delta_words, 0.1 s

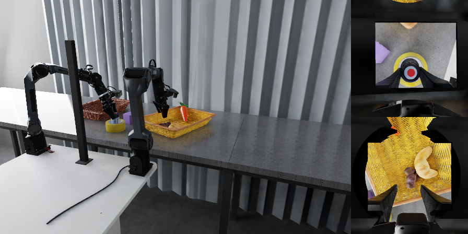R -67 381 1227, 11 97 22, 44 15 -89, 59. L -339 410 1275, 41 91 -1, 2 -2 -100, 47. Camera 493, 0 31 95, 100 -1 0

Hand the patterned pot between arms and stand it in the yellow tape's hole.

R right 0 tipaway 0 close 1 L right 4 down 10 near 1 cw 1 close 27
